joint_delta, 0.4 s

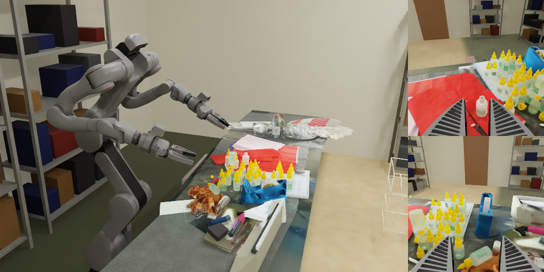R joints -111 -4 15 -156 10 -24 17, 393 -217 176, 92 21 -33, 22 -97 -1, 70. L joints 99 7 -14 -167 -11 54 -13, 414 209 196, 88 -19 -44, -22 -98 -1, 34. Camera 979 -1666 850, -32 88 -34, 94 34 0

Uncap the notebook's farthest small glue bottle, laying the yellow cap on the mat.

R631428507598526494574501 L254593515565454699445501
